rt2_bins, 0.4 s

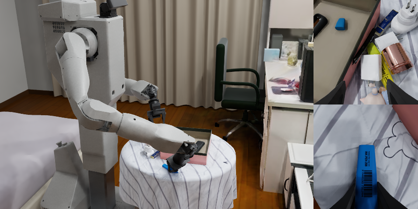R 529 -234 18, -45 33 -83, 46 88 10, 27. L 359 51 99, 42 -54 -73, -86 -50 -13, 53. Camera 981 -1647 888, -33 88 -34, 94 35 0

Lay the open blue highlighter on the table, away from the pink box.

0 128 127 129 128 129 127 147 134 110 91 128 132 122 102
